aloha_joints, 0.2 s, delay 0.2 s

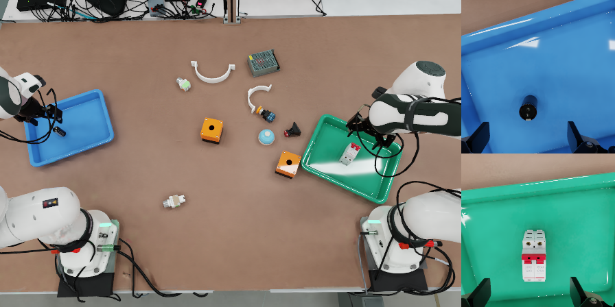R joints 5 -20 8 -167 16 140 34, 284 -439 121, -15 9 -99, -56 -83 1, 89. L joints 16 2 9 -150 2 152 18, 394 716 98, 0 1 -100, 9 -100 -1, 89. Camera -91 17 1036, 35 1 -94, -1 -100 -1
[0.275, 0.040, 0.153, -2.614, 0.030, 2.658, 0.308, 1.00, 0.087, -0.345, 0.141, -2.918, 0.275, 2.448, 0.598, 1.00]

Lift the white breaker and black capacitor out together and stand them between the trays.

[0.277, 0.039, 0.156, -2.621, 0.018, 2.667, 0.325, 1.00, 0.097, -0.338, 0.138, -2.922, 0.292, 2.460, 0.592, 1.00]
